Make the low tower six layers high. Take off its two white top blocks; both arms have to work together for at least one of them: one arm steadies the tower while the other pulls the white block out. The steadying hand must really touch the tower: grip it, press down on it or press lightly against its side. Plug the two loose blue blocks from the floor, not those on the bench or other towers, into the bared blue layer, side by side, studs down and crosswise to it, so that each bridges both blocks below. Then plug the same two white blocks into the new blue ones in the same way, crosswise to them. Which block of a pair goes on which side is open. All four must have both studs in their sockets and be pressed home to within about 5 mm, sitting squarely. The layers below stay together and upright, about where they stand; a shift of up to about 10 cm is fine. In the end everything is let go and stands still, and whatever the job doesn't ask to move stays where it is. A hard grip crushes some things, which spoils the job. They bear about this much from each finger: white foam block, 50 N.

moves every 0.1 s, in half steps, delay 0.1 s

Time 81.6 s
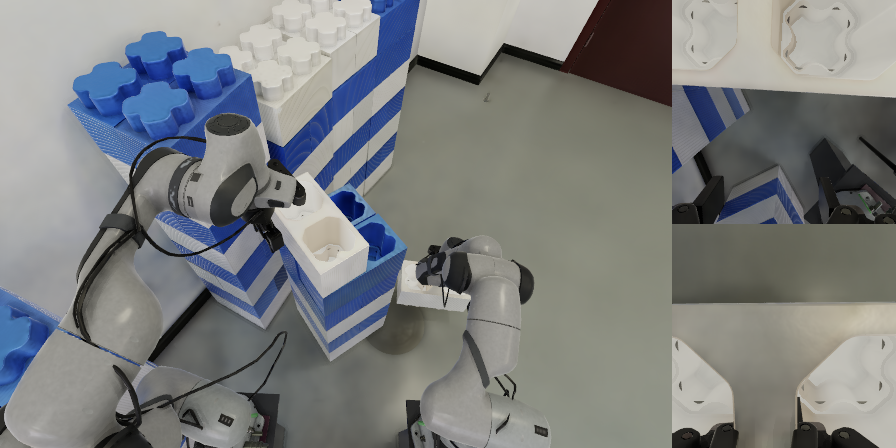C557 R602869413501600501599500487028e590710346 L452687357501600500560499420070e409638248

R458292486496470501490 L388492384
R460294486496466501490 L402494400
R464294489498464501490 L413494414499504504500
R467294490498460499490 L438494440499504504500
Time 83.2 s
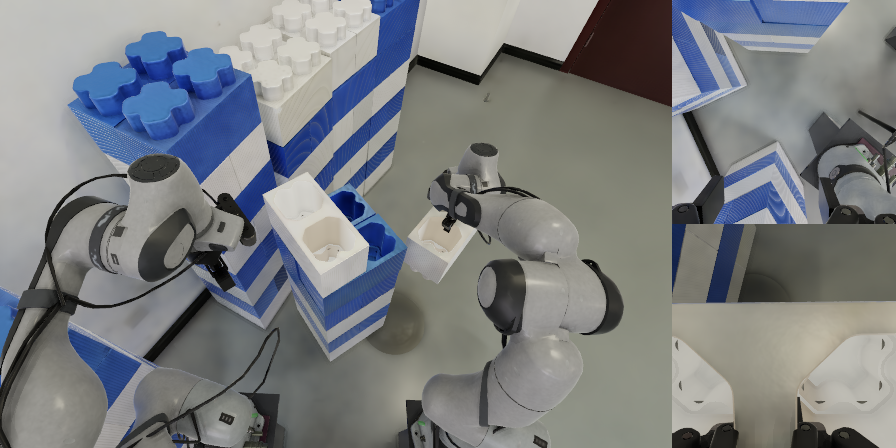C557 R589756414500600498561501579028e581643305 L431685336500600500558500419070e401650227

R469322526504420501490
R457322527504422501490
R448322527504422501490
R433322524503424503490
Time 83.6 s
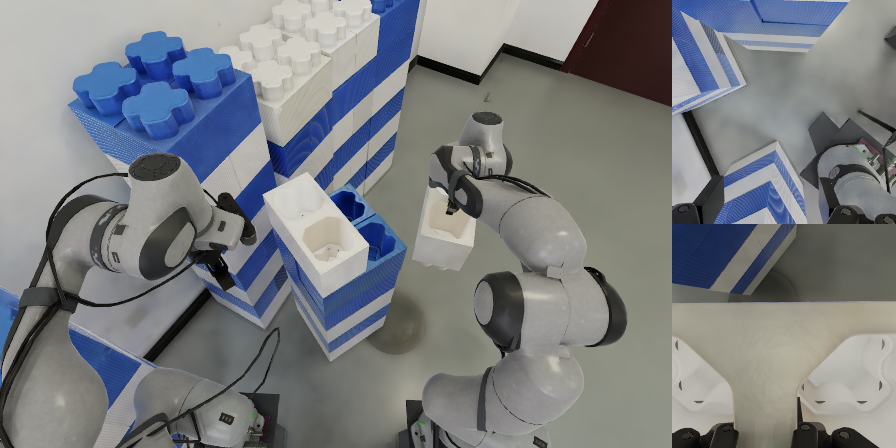C557 R583732415501600498525501597028e577640299 L431686336500600500558500419070e401650227

R420322524503426503490
R404330522503430503490
R392338520505436504490
R375356513505444504490
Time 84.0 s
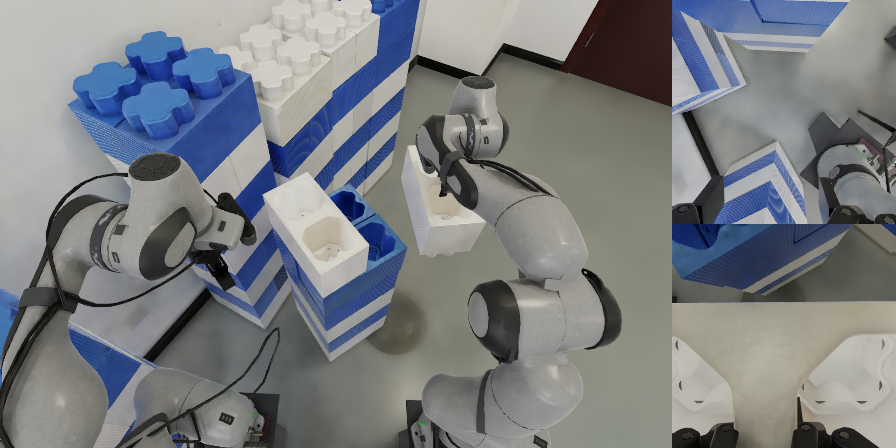C557 R570708415501600498488502599028e574639297 L431686336500600500558500419070e401650227

R367372507503450503490
R355396497503456503490
R348416493503462503490
R348442493504468501490
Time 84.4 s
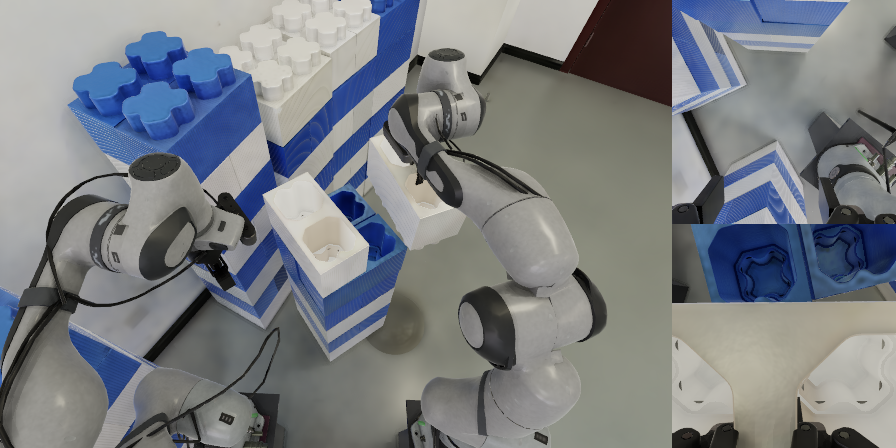C557 R546692411501600498463502593028e569639297 L431686336500600500558500419070e401650227

R350458491504472501490
R368484496504478501490
R383502501506484502490
R423528513506492502490
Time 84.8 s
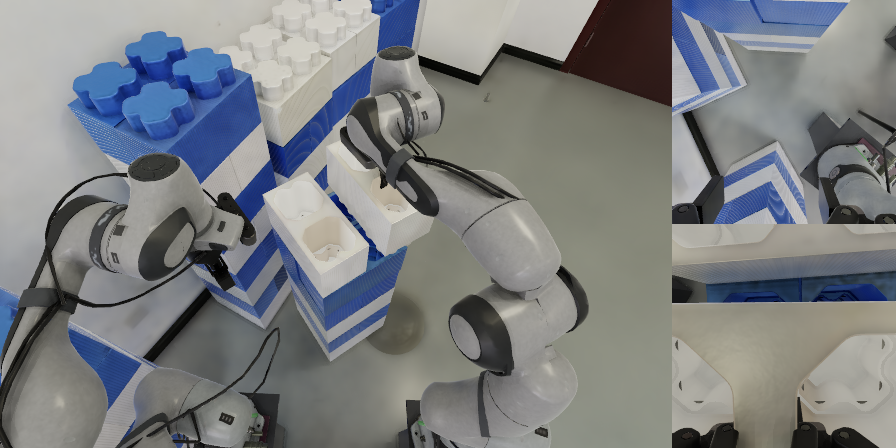C557 R521688404500600498448502585028e565639297 L431685336500600500558500419070e401650227

R455546524506498500490
R485552535508502500490
R498550537508504500490
R501530534508504500490
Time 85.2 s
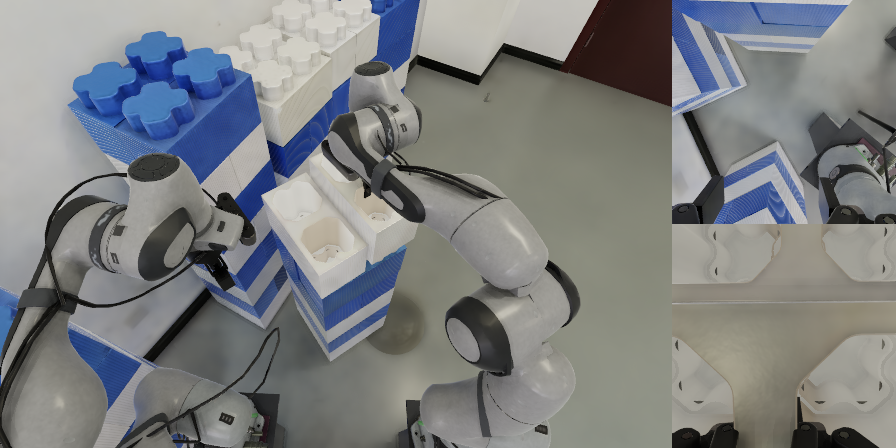C557 R513695402500600496444503583028e563639298 L431685336500600500558500419070e401650227

R503510532510506501490
R504494530510506501490
R504486530510506501490
R506482531510506501490
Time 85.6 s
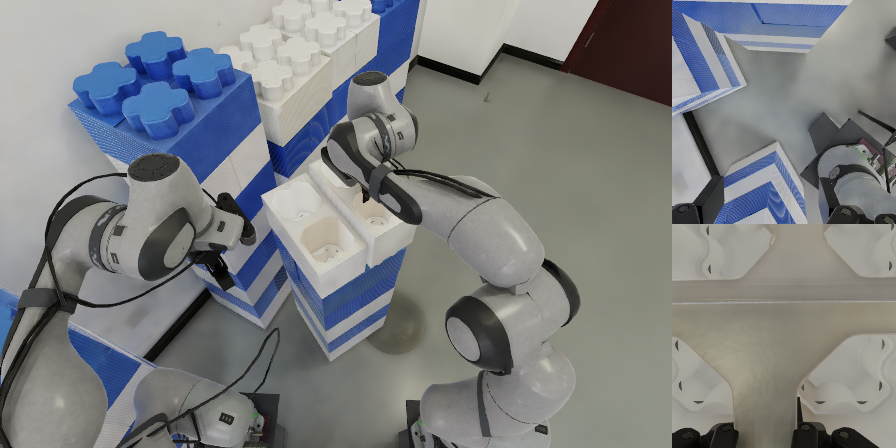C557 R513700402501600496444504583028e564639298 L431685336500600500558500419070e401650227

R506482531510506501490
R505484526508504500490
R505486520506502500490
R502488513
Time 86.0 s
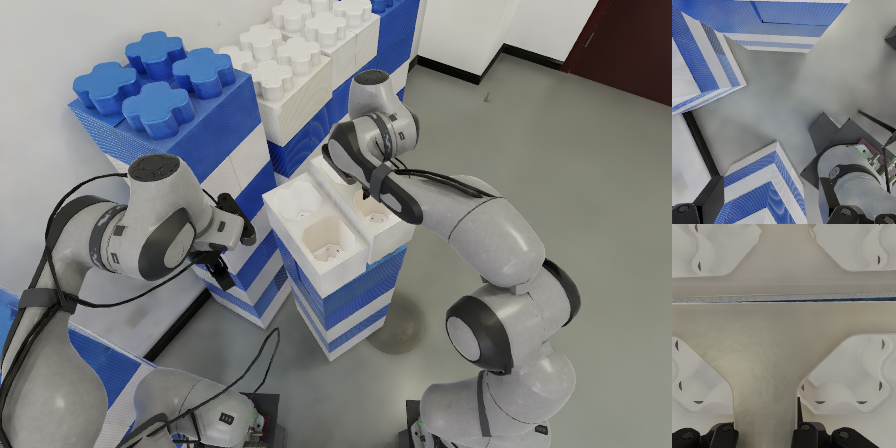C557 R513699405500600499446501584028e564639298 L431686336500600500558500419070e401650227

R500494508
R499498504
hold
R498504501
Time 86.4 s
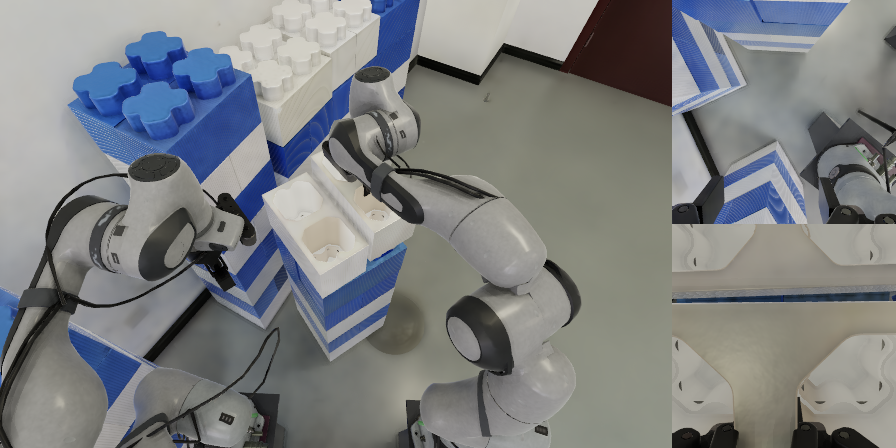C557 R513698406500600501446500584028e564639298 L431686336500600500558500419070e401650227

R498504501
hold
hold
hold
hold
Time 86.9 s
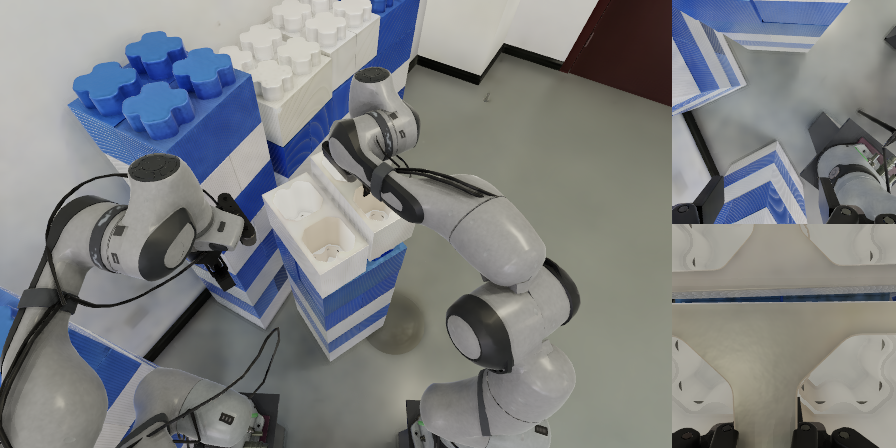C557 R513698406500600500446500584028e564640298 L431686336500600500558500419070e401650227

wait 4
R494500498
R485500500498496499490
R485500500
R490502499
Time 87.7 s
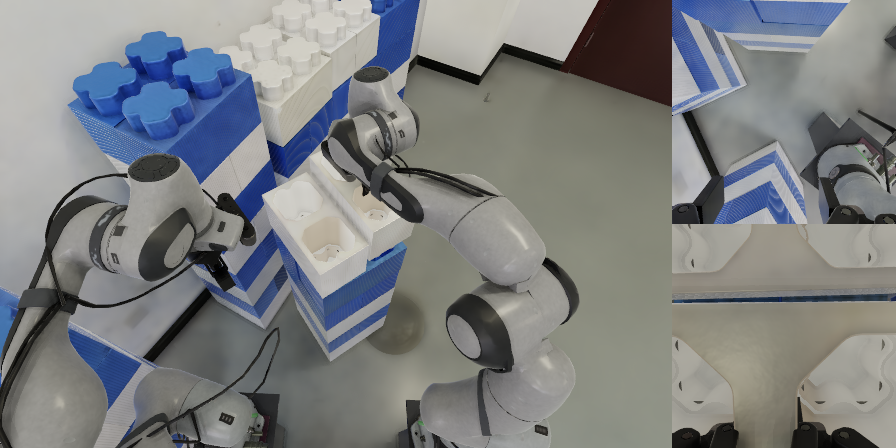C557 R512698406500600501445500584028e564640299 L431686336500600500558500419070e401650227

R496510499
R501514498
R501520498
R503526497
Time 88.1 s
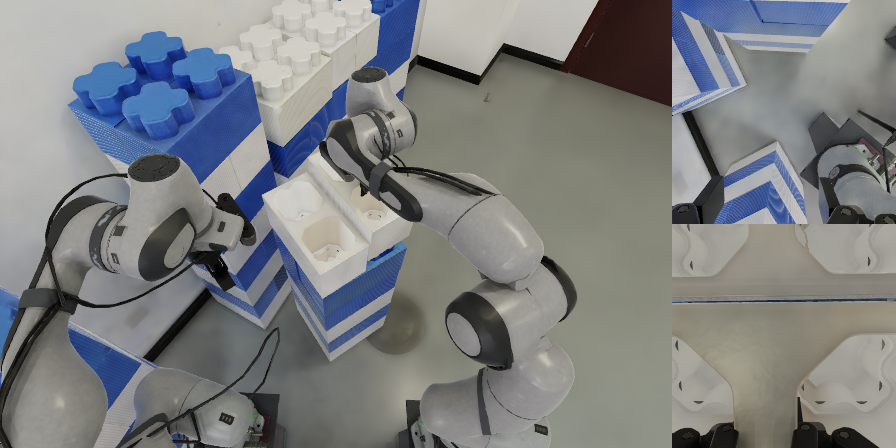C557 R511699407500600500445500583028e564640300 L431686336500600500558500419070e401650227

R503530497
R503532497
R502538499
R502544501
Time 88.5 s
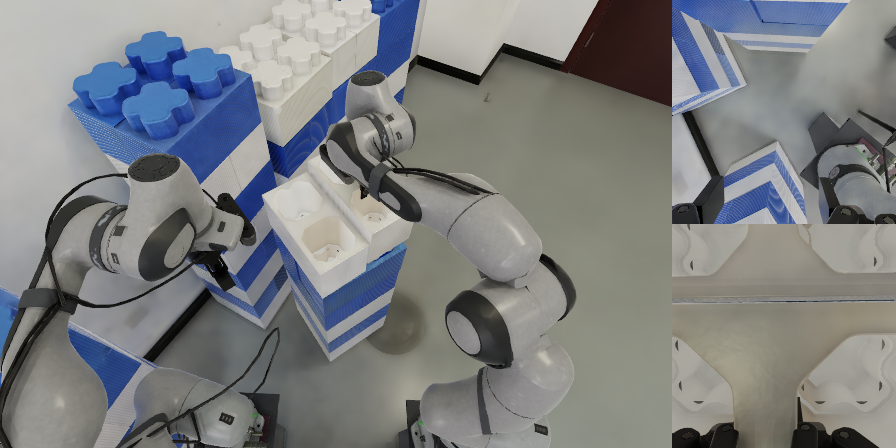C557 R511702406500600498445501583028e564640300 L431686336500600500558500419070e401650227

R505550497
R507552496
R507554496
R508552494
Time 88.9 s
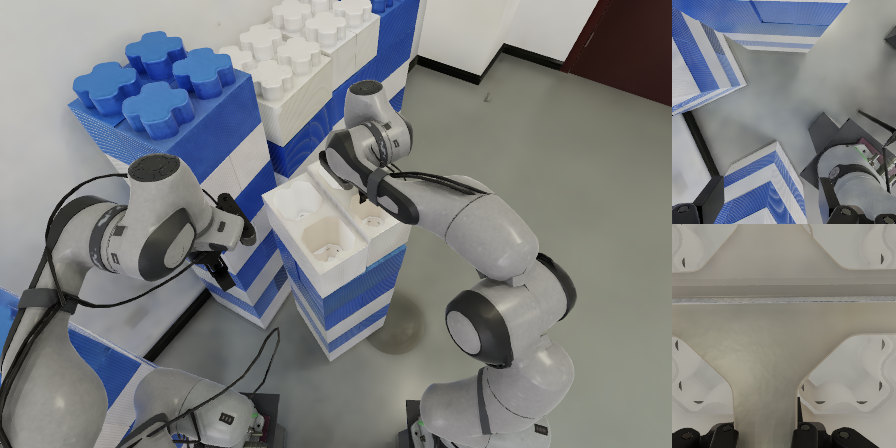C557 R511708406500600498444502583028e564640300 L431686336500600500558500419070e401650227

R508540494
R508528494
R508516494
R508512494
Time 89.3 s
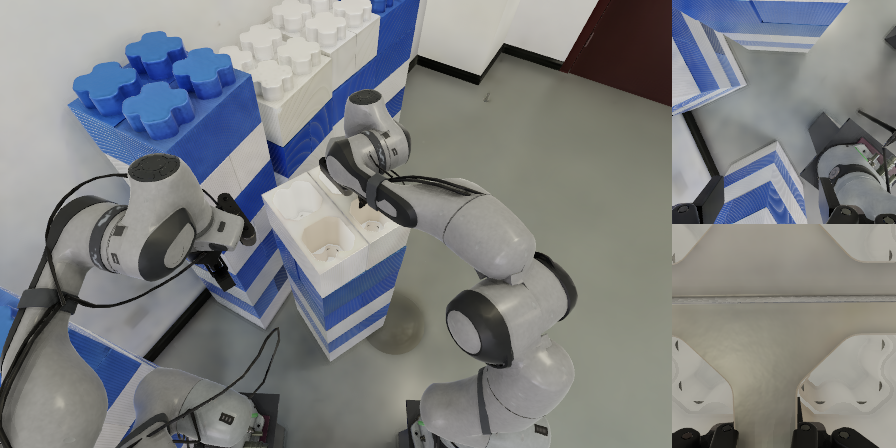C557 R511712406500600498444501583028e564640300 L431686336500600500558500419070e401650227

R508510494
R509510492
R509510492
R509510492
R509510492
R508508494
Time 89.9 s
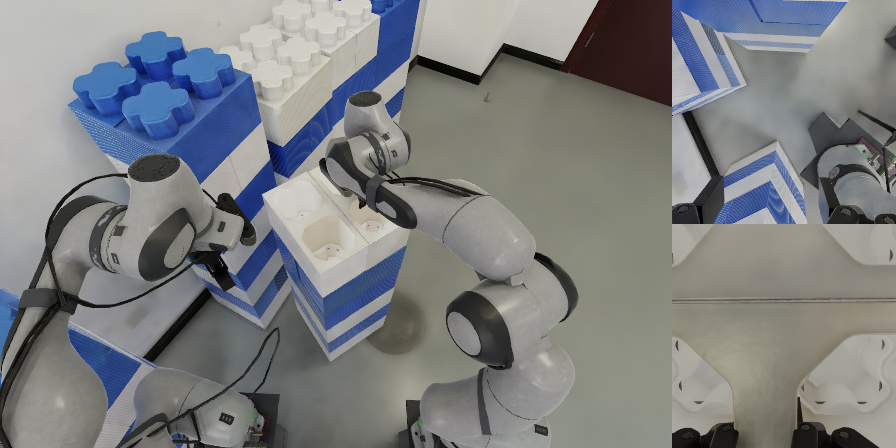C557 R511713406500600499444501583028e564640300 L431686336500600500558500419070e401650227

R507508496
R505508497
R502506499
R501506498
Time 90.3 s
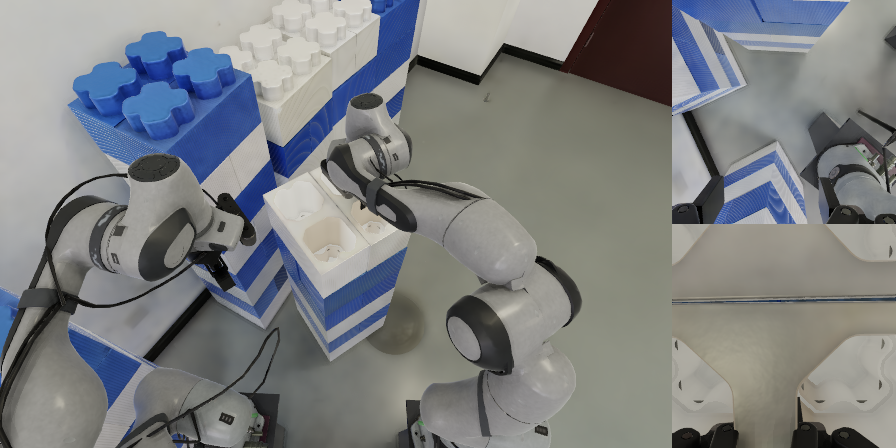C557 R512713406500600500445500584028e564639298 L431686336500600500558500419070e401650227

R499506498
R498506499
R498506499
R498502499498498501540
R498498499498498501540
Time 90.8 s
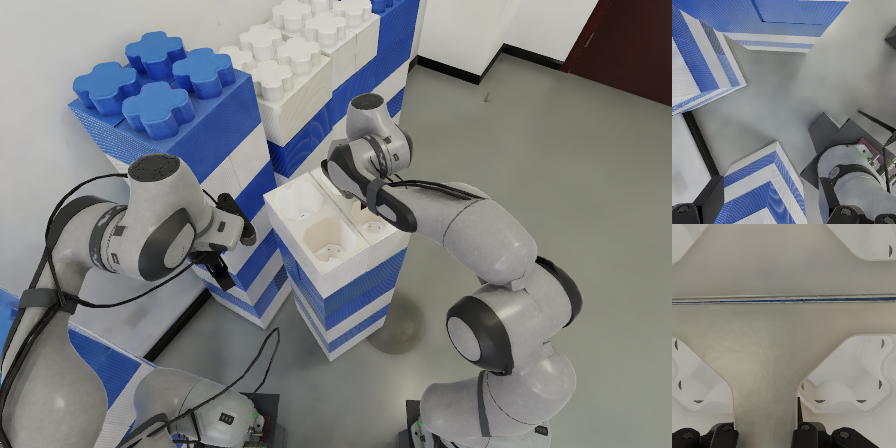C557 R512713406500600501445500584028e564639298 L431686336500600500558500419070e401650227

R499462498498498501540
R496424499499498502533
R498370499499498502522
R501328496498498501513
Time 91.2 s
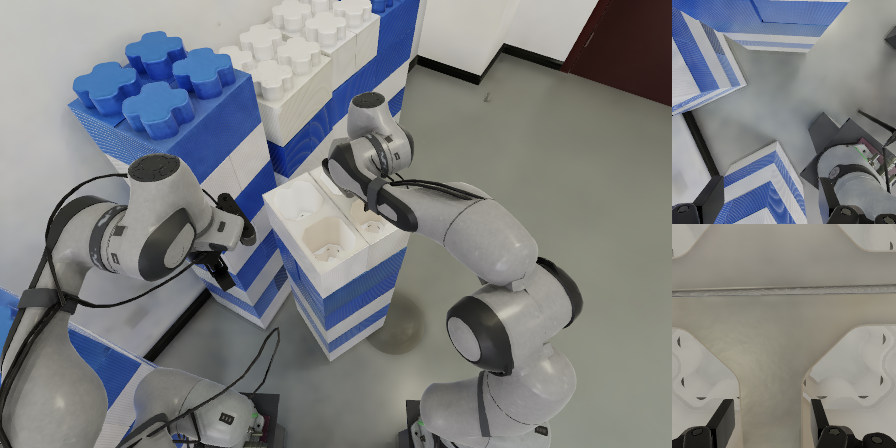C557 R513710406501600501446500584061e564639297 L431686336500600500558500419070e401650227

R549338483
R593364473
R640412464497496503500
R669446456
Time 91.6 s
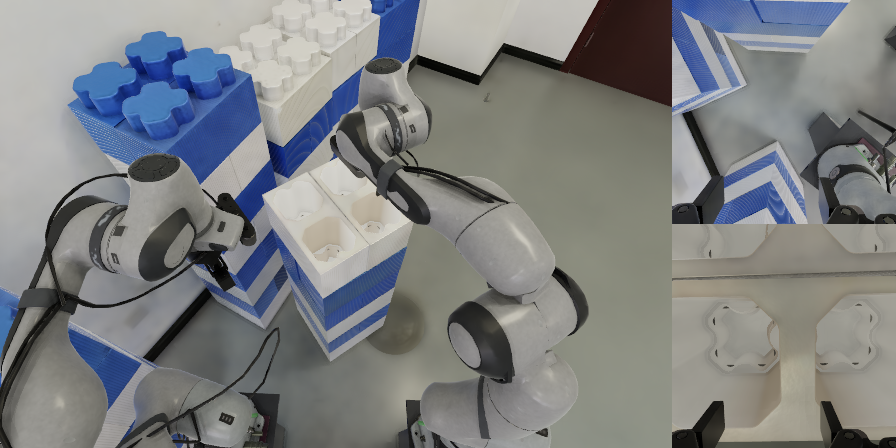C557 R521690404500600502446499584069e564638293 L431686336500600500558500419070e401650227

R680468449
R676480439
R656484437
R636486440
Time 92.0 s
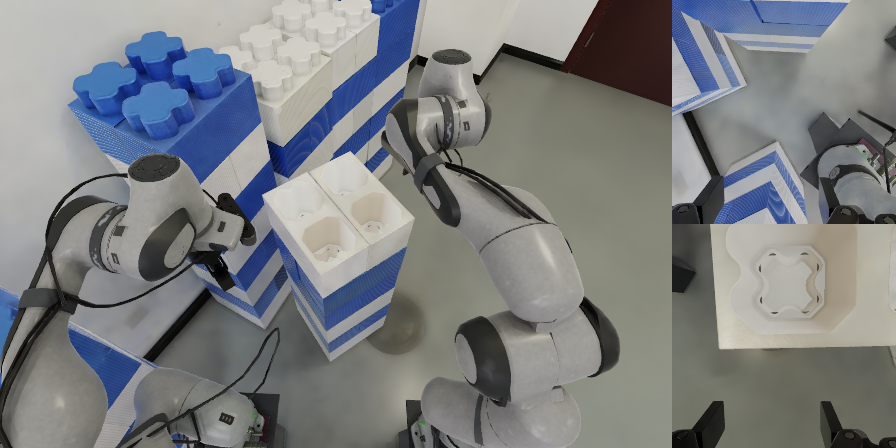C557 R550685400499600501446498584069e565635283 L431686336500600500558500419070e401650227

R609486449
R590488458496496499500
R550490471496496499500
R518492480496494501500
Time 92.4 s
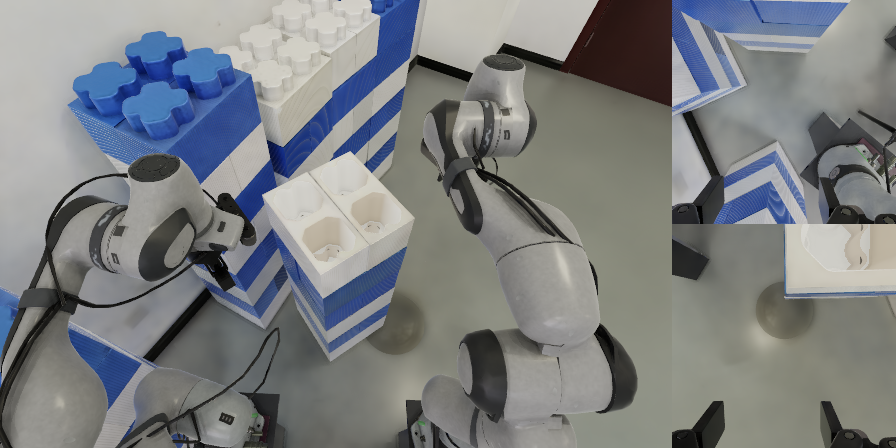C557 R569684394500600502447499585069e565634275 L431686336500600500558500419070e401650227

R495492488496494501500
R488492492496494501500
R487490494
R487490494
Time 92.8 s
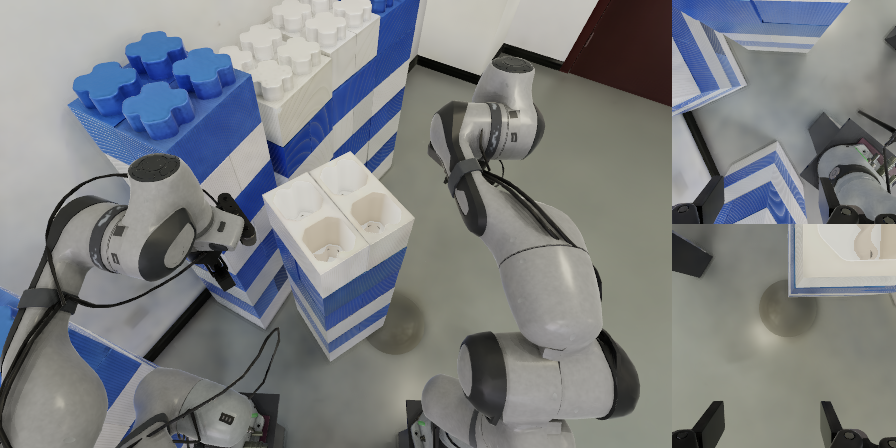C557 R572684392500600501446499584069e565634274 L431686336500600500558500419070e401650227

R489490495
R490490499
R493490502
R497494503
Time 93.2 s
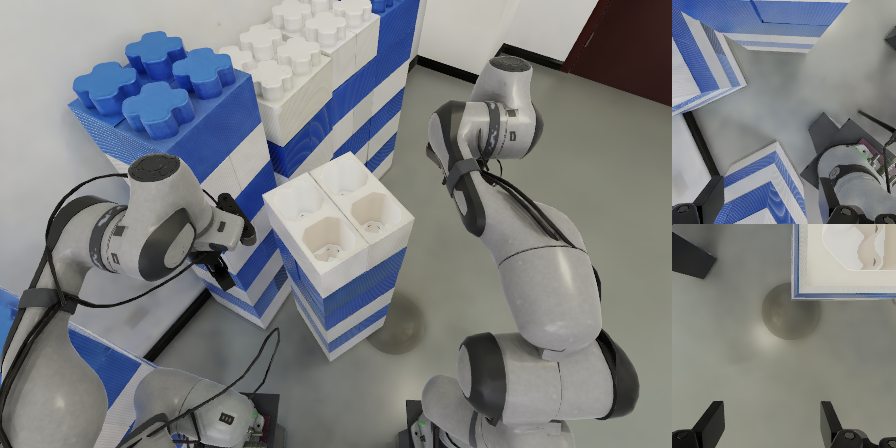C557 R570683391500600500444500583069e564634274 L431686336500600500558500419070e401650227

R501498504
R503502505
R502502507
R503502505
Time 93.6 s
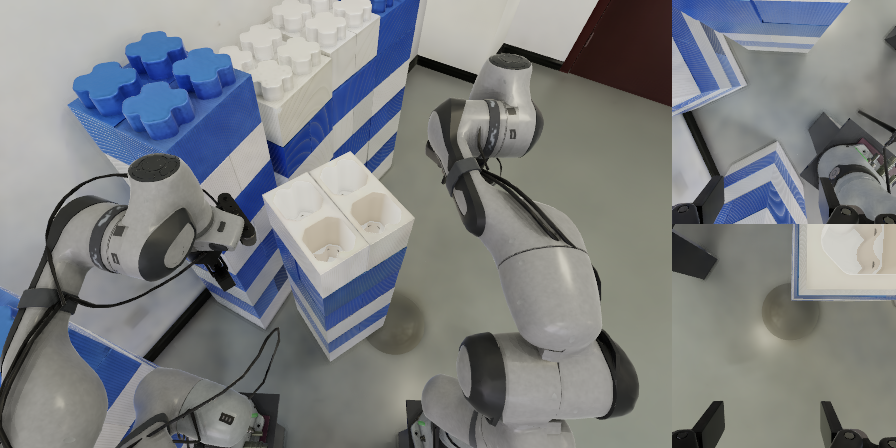C557 R570683391500600500444500583069e564634274 L431686336500600500558500419070e401650227

R503502505
hold
hold
hold
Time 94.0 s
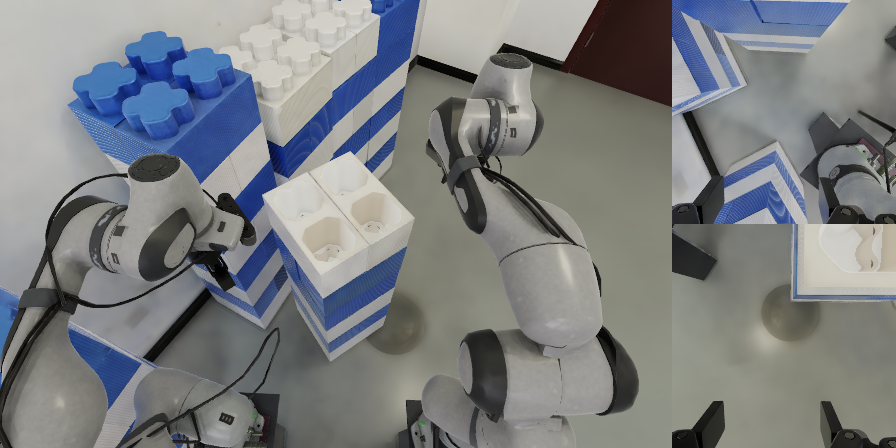C557 R570683392499600499444500583069e565634275 L431686336500600500558500419070e401650227

hold
hold
hold
hold
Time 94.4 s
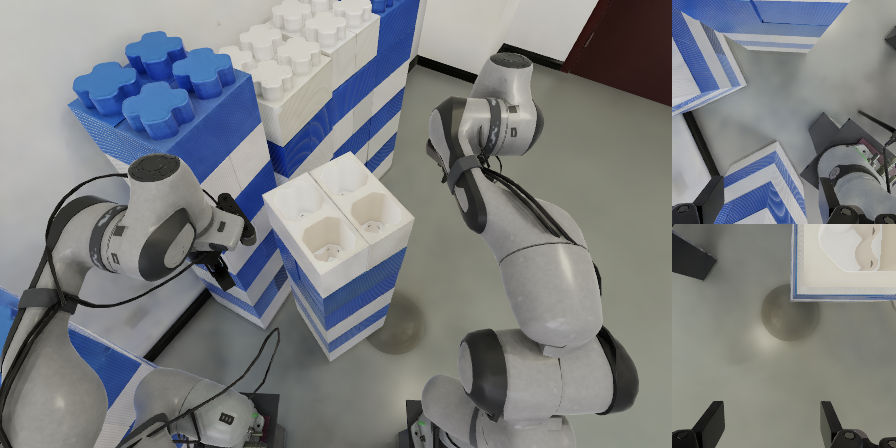C557 R570683392499600500444500583069e565634275 L431686336500600500558500419070e401650227

hold
hold
hold
hold
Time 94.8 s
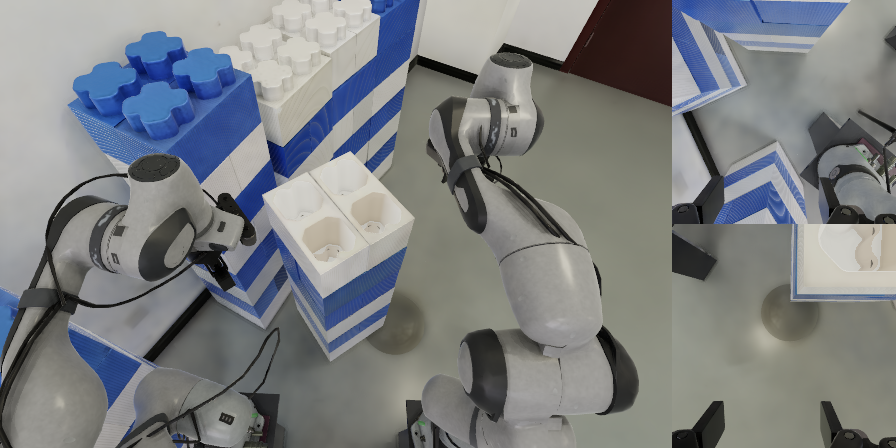C557 R570683392499600499444500583069e565634275 L431686336500600500558500419070e401650227

hold
hold
hold
hold
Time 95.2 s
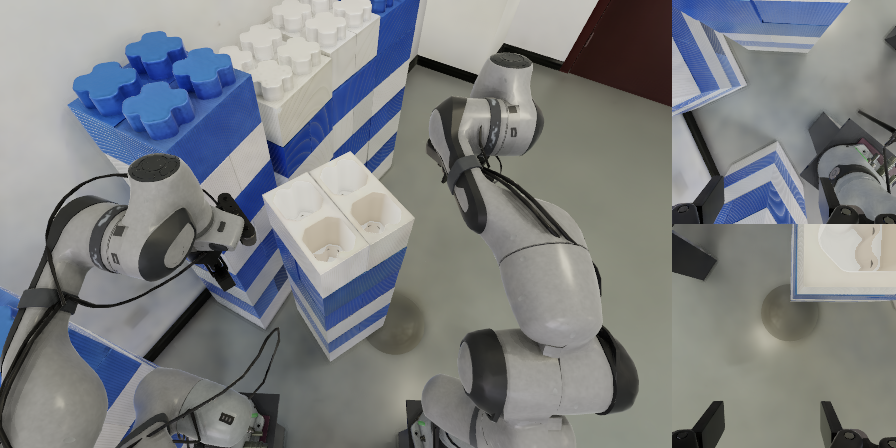C557 R570683392499600499444500583069e565634275 L431686336500600500558500419070e401650227

done
